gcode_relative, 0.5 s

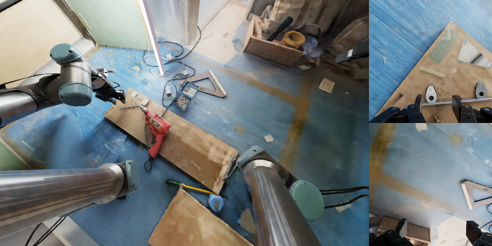R 375 -446 413, 46 3 -89, 3 100 5, 87. L 433 389 75, 0 0 -100, 12 -99 0, 49. Camera 112 1 646, 33 1 -95, 1 -100 -1

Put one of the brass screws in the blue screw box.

T2 G91 G1 X-22.3 Y-5.6 Z-0.6 A-0.1 B0.0 C5.4 S26.0
